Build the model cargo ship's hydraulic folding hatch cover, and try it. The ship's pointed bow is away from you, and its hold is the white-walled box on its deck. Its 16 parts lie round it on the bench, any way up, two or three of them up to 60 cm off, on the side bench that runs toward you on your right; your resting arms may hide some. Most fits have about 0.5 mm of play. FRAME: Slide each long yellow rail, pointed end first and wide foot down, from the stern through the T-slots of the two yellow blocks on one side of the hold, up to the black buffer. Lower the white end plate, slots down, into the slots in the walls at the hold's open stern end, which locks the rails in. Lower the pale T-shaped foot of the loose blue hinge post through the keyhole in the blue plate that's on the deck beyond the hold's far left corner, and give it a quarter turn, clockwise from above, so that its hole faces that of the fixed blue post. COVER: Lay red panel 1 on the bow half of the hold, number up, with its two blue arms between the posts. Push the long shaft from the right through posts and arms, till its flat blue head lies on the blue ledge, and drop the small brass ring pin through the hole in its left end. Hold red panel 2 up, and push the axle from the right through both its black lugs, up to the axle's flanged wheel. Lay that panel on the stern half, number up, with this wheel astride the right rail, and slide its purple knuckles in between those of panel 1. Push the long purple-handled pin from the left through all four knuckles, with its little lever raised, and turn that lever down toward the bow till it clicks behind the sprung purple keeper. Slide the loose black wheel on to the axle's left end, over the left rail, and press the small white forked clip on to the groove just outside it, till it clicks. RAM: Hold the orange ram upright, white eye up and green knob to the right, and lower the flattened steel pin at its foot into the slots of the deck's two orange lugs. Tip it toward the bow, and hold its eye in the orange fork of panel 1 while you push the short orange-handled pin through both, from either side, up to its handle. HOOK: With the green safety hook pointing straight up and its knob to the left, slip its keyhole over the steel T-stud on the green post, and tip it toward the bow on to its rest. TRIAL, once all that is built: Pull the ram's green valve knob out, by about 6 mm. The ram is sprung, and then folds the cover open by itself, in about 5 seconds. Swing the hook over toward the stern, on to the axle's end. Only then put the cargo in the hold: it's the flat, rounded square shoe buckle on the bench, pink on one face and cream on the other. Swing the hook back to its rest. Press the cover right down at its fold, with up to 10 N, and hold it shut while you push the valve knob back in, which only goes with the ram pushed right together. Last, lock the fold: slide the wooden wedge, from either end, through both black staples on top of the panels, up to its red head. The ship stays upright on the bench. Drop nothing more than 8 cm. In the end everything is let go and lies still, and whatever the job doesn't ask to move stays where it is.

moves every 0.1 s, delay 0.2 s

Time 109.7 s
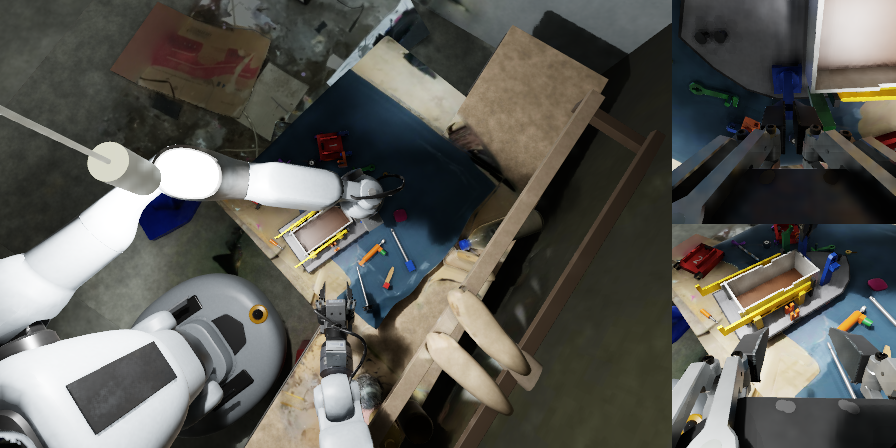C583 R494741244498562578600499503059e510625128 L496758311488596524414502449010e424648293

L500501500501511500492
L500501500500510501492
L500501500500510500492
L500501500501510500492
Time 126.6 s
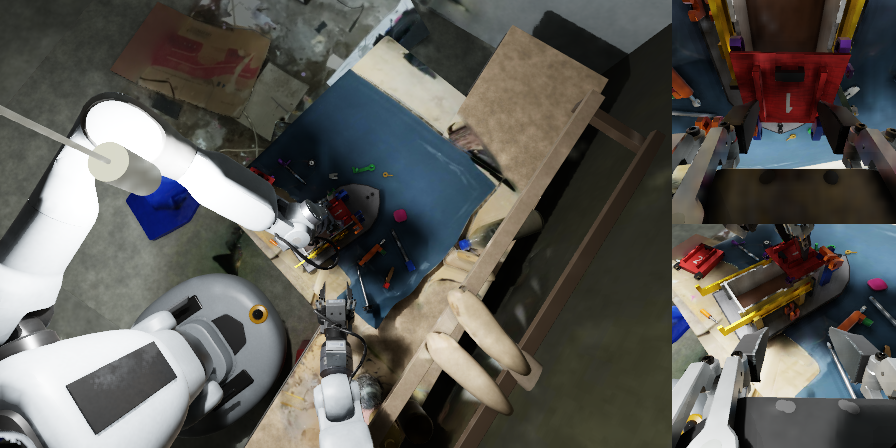C583 R494741244498562578600499503059e510625128 L497754294531592525440498580055e409628306

L500504499
L501502499
L500501499
L501501498
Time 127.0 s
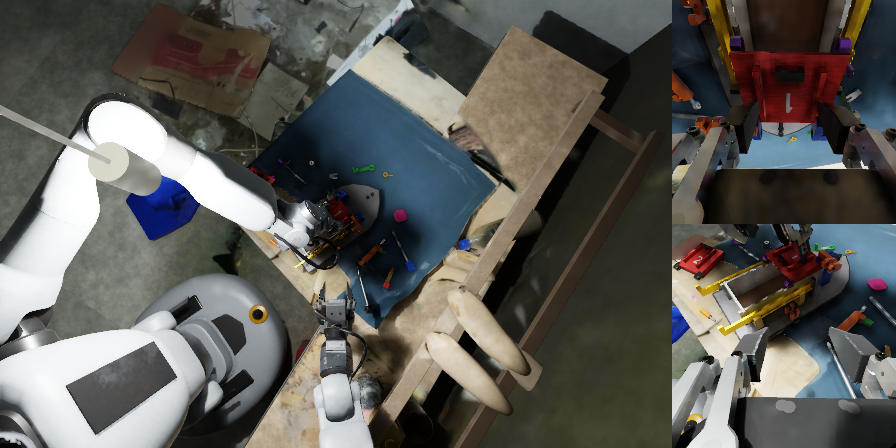C583 R494741244498562578600499503059e510625128 L497755294531592525440499580055e409629306

L500501498
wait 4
L500500498499501500514
L500500499499501500507
hold
hold
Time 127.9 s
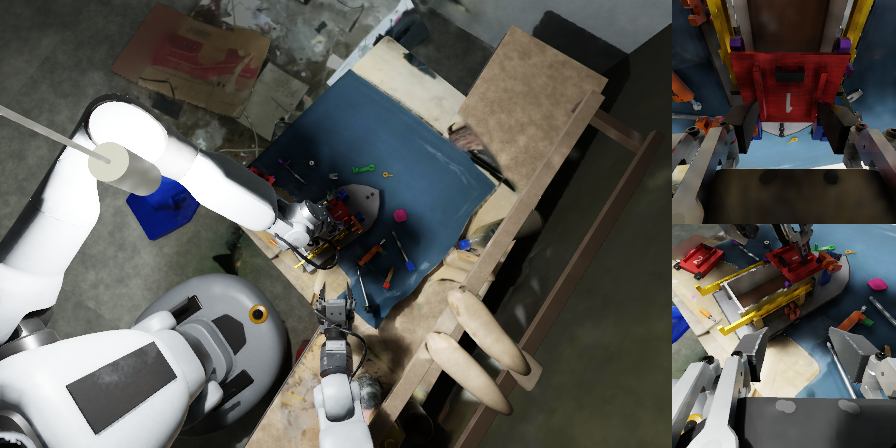C583 R494741244498562578600499503059e510625128 L497756293531592524441500581062e408629306

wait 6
R511493501495497497500 L496488497
R523487502489495494500 L492475494
R534490510488496492469 L494479493496496498500
R535500514488496493469 L498490494493492497500
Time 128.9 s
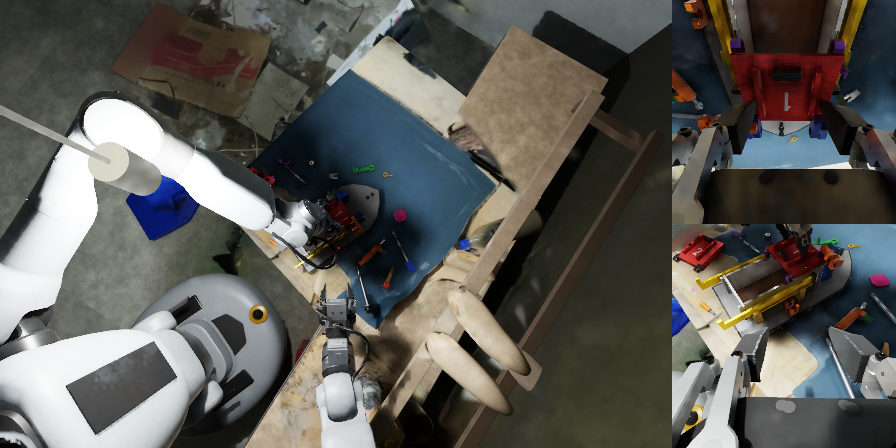C583 R498740244498569573600496507059e510621131 L495751293531592524441499580062e406628307

R531505512490496494479 L498497498493492497500
R533506513491496493494 L499497497492492497500
R534510513489496493500 L498499496491490497500
R531508513490497494500 L499499496492491496500
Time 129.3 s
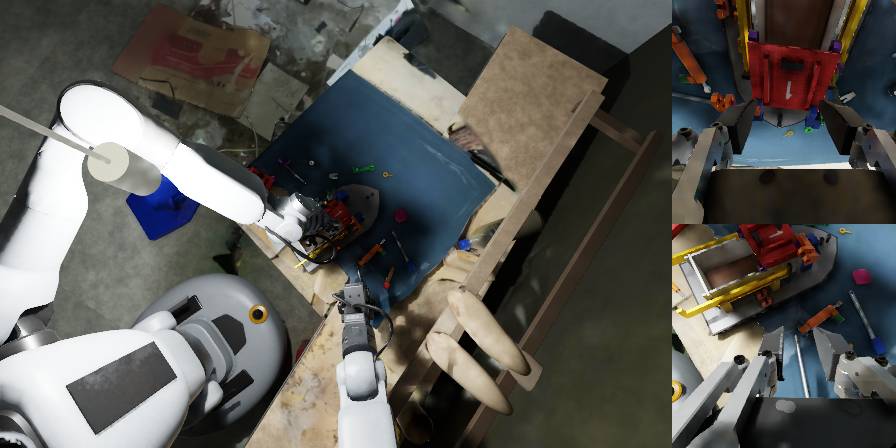C583 R510742248500580560598489514030e510615142 L494748292533593518432510573062e401626310

R531510513490497494500 L499499496492491496500
R532513512489496494500 L498499496491490497500
R530510513490496494500 L499499496492491497500
R531511512490497493500 L499500496492491497500
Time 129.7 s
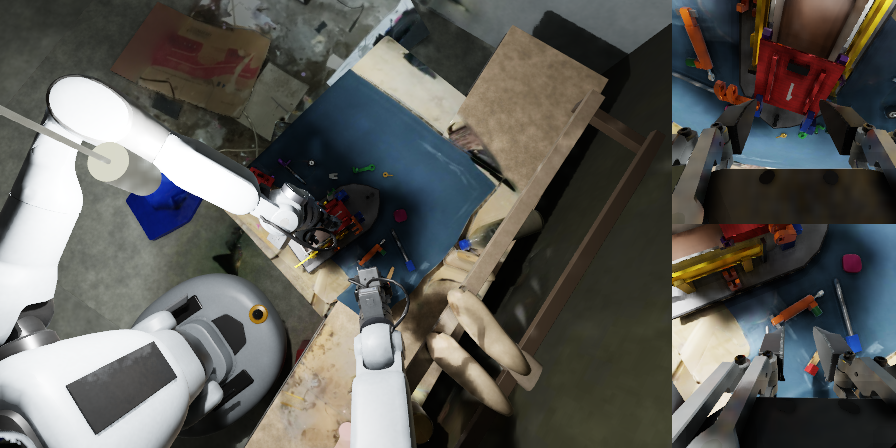C583 R521747253504588547596484522029e509613156 L494747292536592512423522560062e395629313

R533514512489496493500 L498500495491491496500
R530514511490496494500 L498499496492491497500
R531514511490497494500 L497500496492491497500
R532517511488497493500 L499499495491491496500
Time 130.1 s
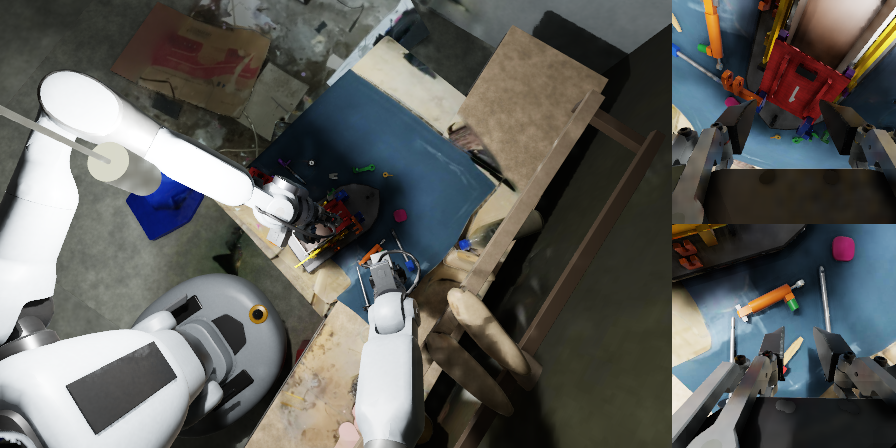C583 R532752258509594534593480531029e506616172 L493746291539592507417532546062e390632316

R529515511489497493500 L498501496491491497500
R525519510490497494500 L499500495491490497500
R524524507489497494500e488534531 L498499495491490496500
R518522506491497494500 L498500496492492497500
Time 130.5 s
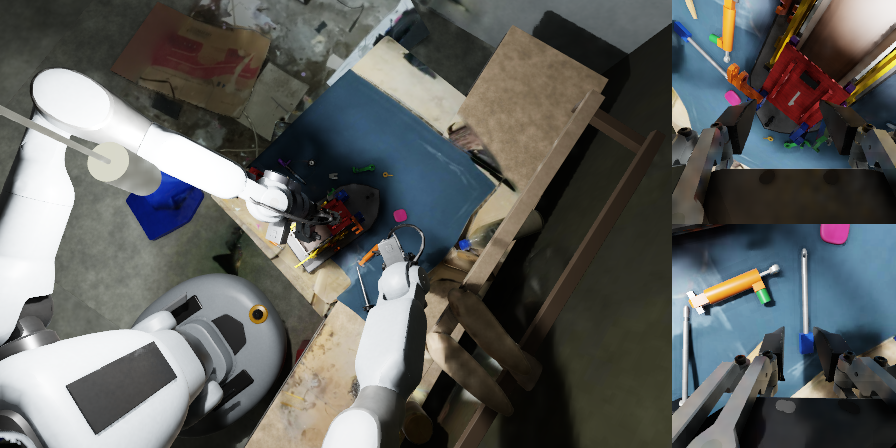C583 R542759262516597519589478539029e502623187 L492746290544590501414542530062e384635317

R509510505497499497500 L498500495491490497500
R504502502 L499499495489487495500
R503500499 L497500495488487495500
L496500494487487495500
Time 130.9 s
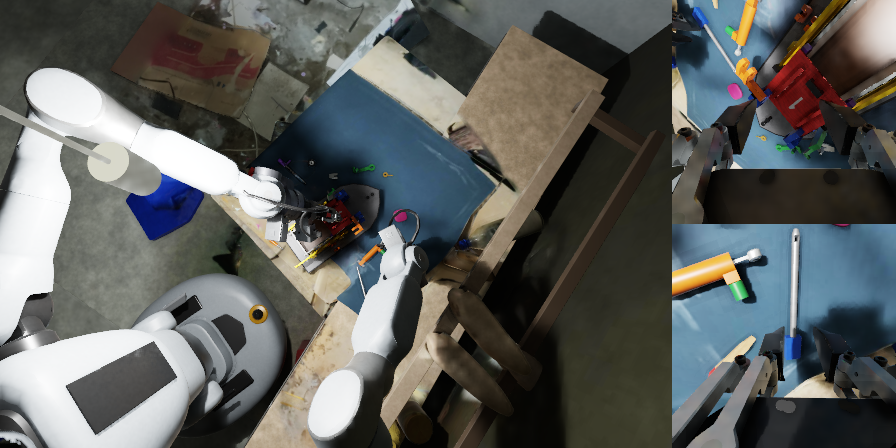C583 R547765264520597512587476543029e499631194 L492745289550586497414550510062e378639319

Re504505494 L497499494487486495500
Re505506493 L497500494488486495500
R498501500 L498500493488487495500
L497500493487487495500
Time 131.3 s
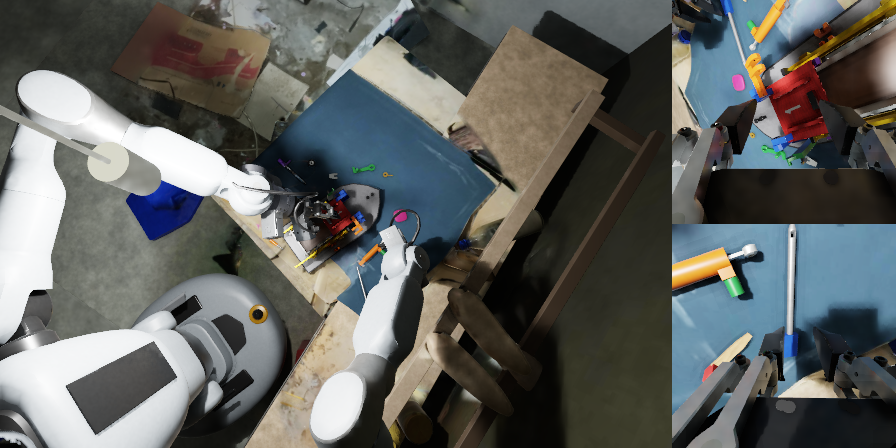C583 R547765264520597512587476544029e500632193 L491745288558581493419557483062e370645320

L497500495488487495500
L496500495488487496500
L497500493487486496500
L497500494488486495500
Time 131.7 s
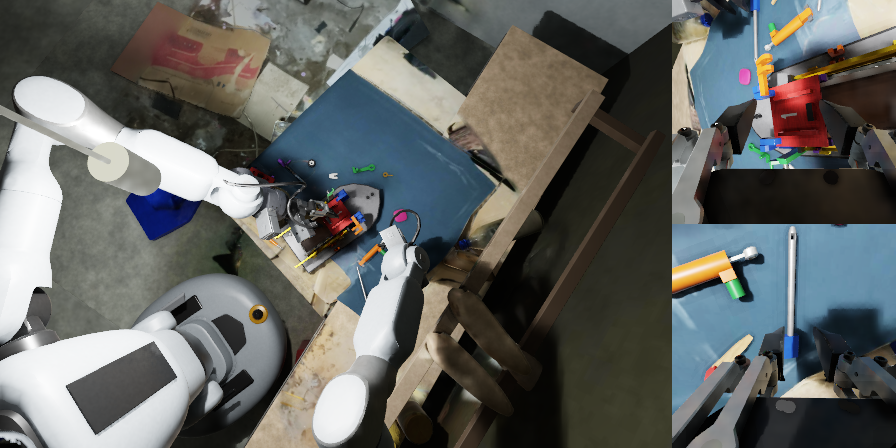C583 R547765264520597512587476543029e500632192 L490745286566575491429557458062e363651320

L496501494488487495500
Re503505495 L496501494487487495500
Re503505495 L497500494487487495500
R498500501 L497500493488487495500
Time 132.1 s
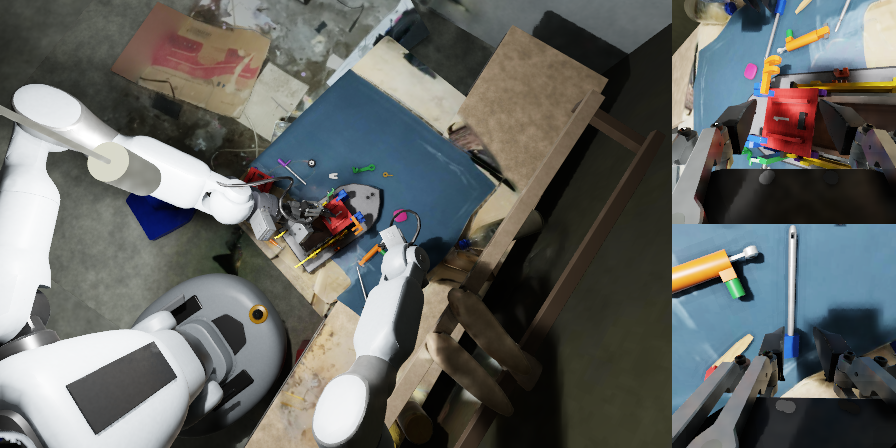C583 R547765264521597512587476544029e501633192 L489745285574567493445553435062e357657319

L498500494488487495500
L497501493487487495500
L497501494487486495500
L497501494488487496500
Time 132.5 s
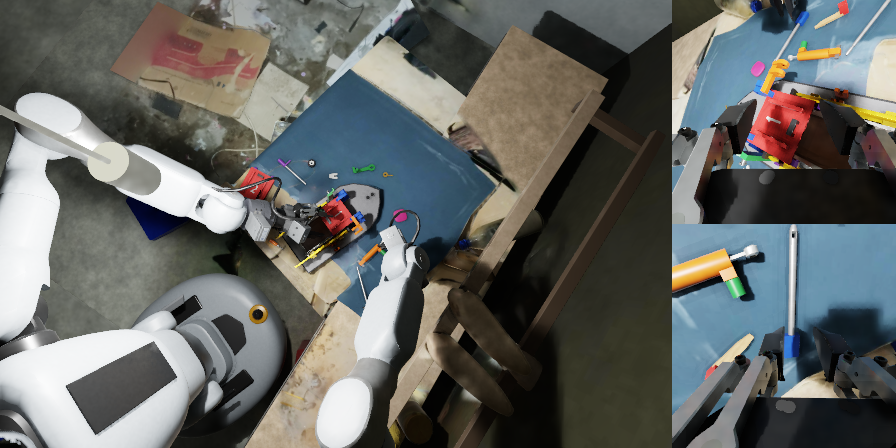C583 R547765264520597512587477543029e501633191 L488744283580560497464543417062e353662317

L497501493488487495500
L498500494487487495500
L497503491487487496500
L499501493488487495500
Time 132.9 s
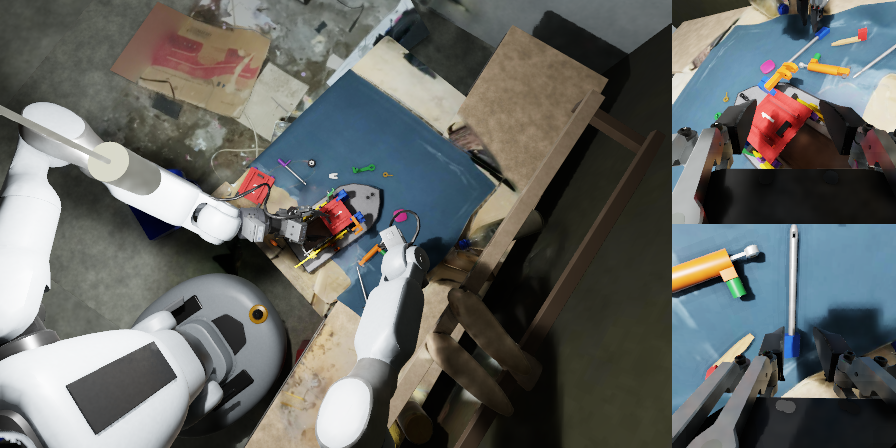C583 R547765264520597512587477543029e501633191 L487745281584554504485529405062e350668315

L499503492487487495500
L500504495487487495500
Re502504497 L501505495488487495500
Re502504496 L501506497488487495500
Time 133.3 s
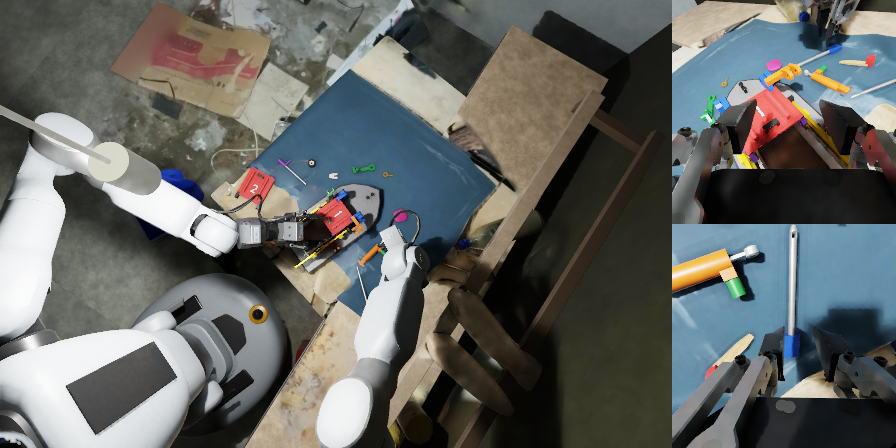C583 R547765264520597512587477543029e501633190 L487745279587548512507512401062e350674312

R499502500 L500504497492493497500
R499502499 L499503499498498500500
hold
hold
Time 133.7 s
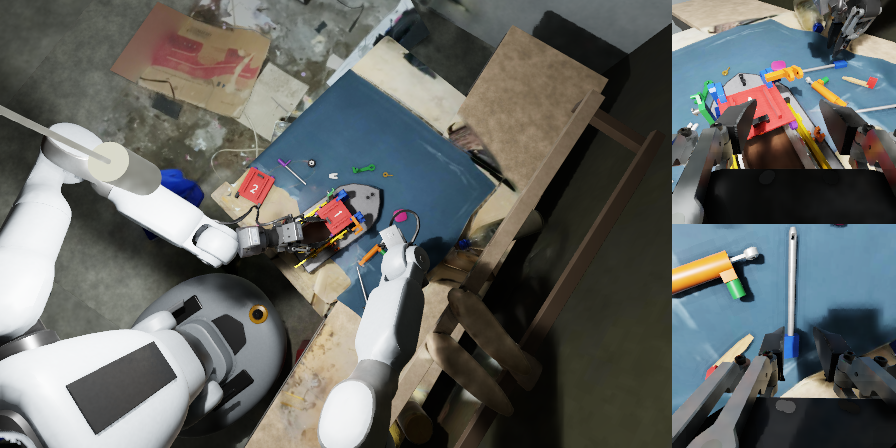C583 R547765264520597512587477543029e502634190 L487746278587546517519501402062e351679310

L501501498
L501501498
hold
hold
hold
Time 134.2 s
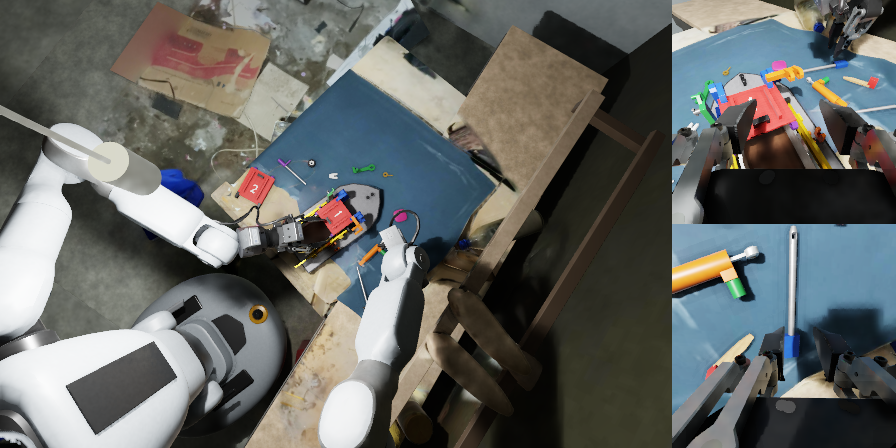C583 R547765264520597512587477543029e502634190 L487746278587546517519501402062e351679310

R500503500
R501506500
R501506500
R501506501
R502506501
R502506501
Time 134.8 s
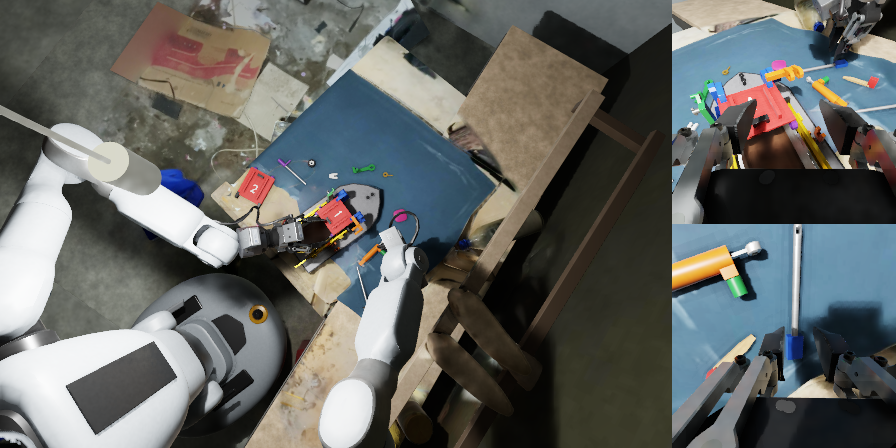C583 R547767263520597512587477543029e502636190 L487746278587546517519501402062e351679310

R502505501499500499500
R501506501
R501506500
R502506499
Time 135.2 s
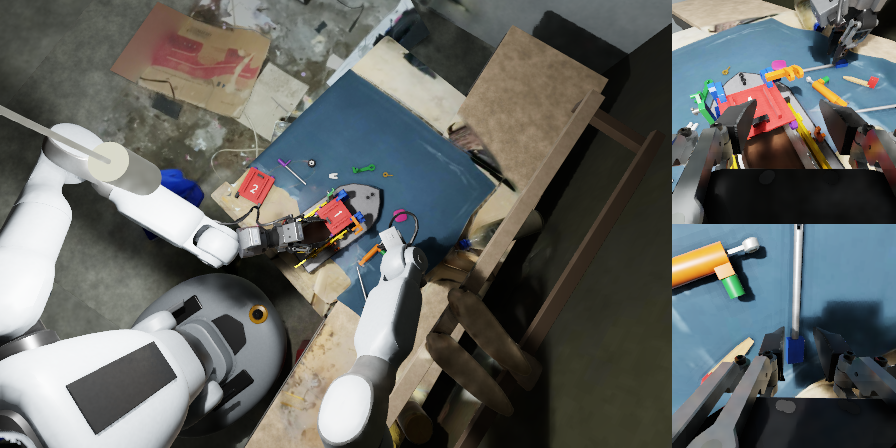C583 R547770263520597511587477543029e501638191 L487746278587546517519501402062e351679310

R502506501
R501505502
R502505502
R502506502e500510498
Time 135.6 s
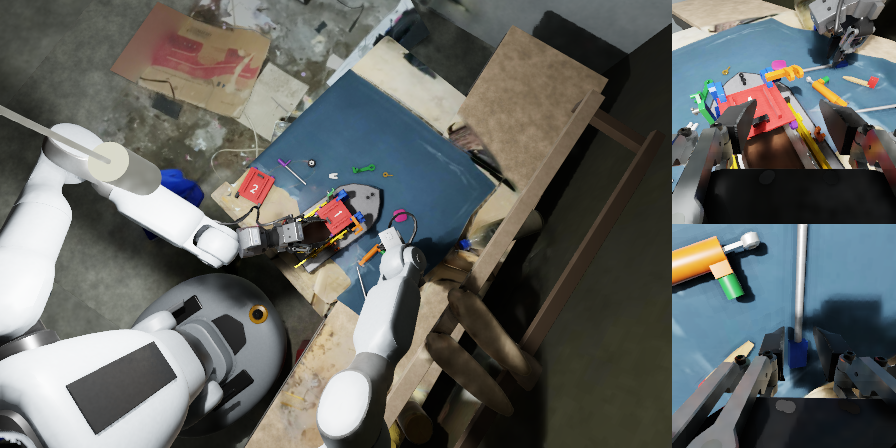C583 R547772263521597511587477543029e501641191 L487747278587546517519501402062e351679310

R502506501e500510498
R500506501
R502505501
R501506501
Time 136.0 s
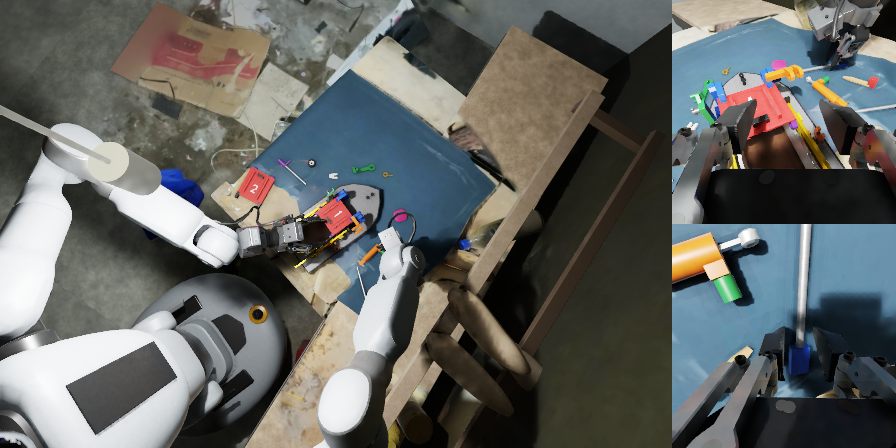C583 R548775263521597511587476543029e500644191 L487747278587546517519501402062e351679310

R500500500
R500500500
hold
hold
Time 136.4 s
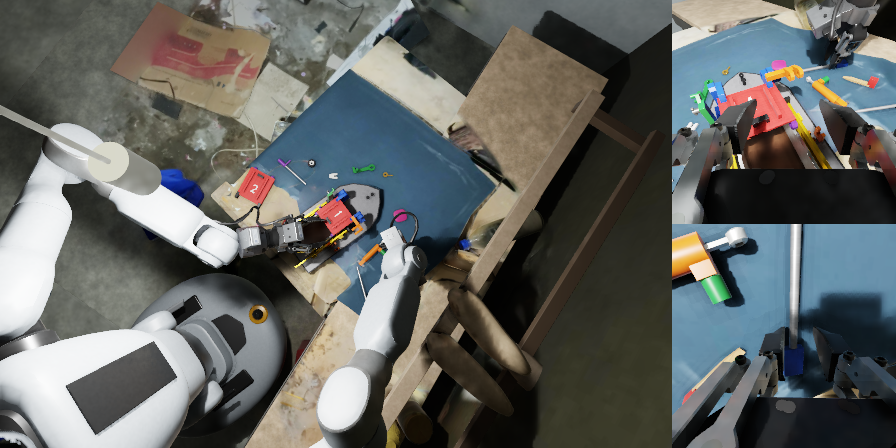C583 R549775264521597511587476543029e500644192 L487747278587546517519501402062e351679310

R500501500500500499472
R500501500500500499472
R499500500500500500483
R499500500500500500494
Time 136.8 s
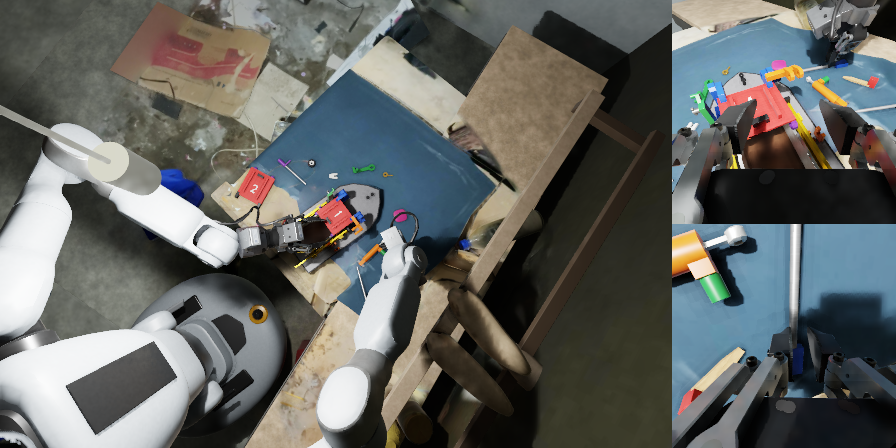C583 R549775264522597511587476543008e500644192 L487747278587546517519501402062e351679310

R499500500500500500494
R499500500500500500494
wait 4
R499488500
R498476500500499501494
R487468506501495502494
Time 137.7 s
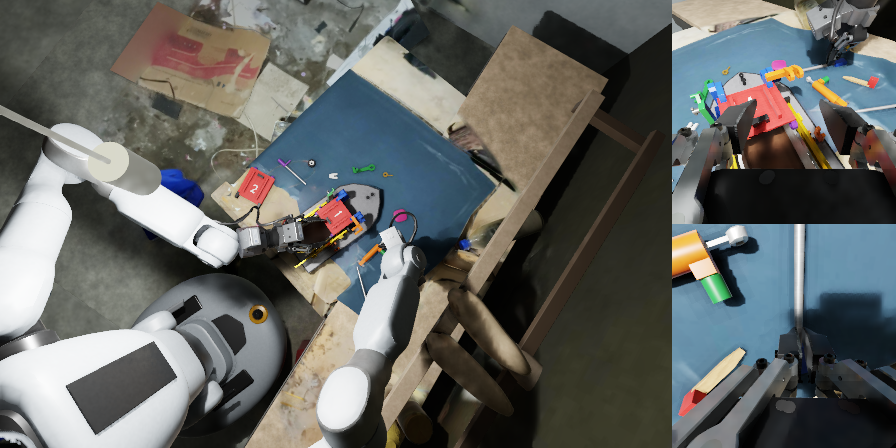C583 R548774263521597511587476543008e501642191 L487747278587546517519501402062e351679310

R475468509500493502494
R464472511500491503494
R461474511500491503494
R472483509500494502494
